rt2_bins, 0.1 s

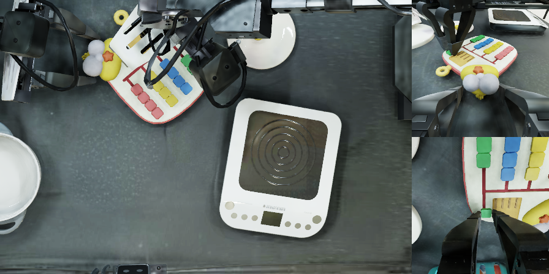R 35 -29 35, 0 6 -100, -67 74 4, 13. L -10 59 17, -13 -88 -45, -99 13 4, 50. Camera -114 -1 884, 0 -11 -99, 0 -99 11

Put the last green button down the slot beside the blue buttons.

0 128 126 127 127 128 128 255 128 128 128 128 128 128 197
